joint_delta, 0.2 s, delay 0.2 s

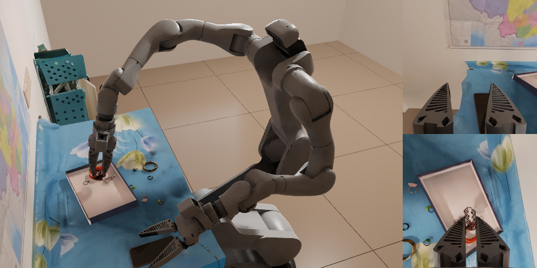R joints 34 -21 -125 -73 59 -45 35, 517 -121 66, 25 5 -97, 95 -22 23, 30. L joints 91 5 -17 -136 -7 48 -12, 423 336 95, 93 0 -38, 0 -100 0, 119. Base. Camera 525 1131 1060, -27 -78 -56, -94 33 0

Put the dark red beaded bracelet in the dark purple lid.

R475527521545515485473496 B500500500
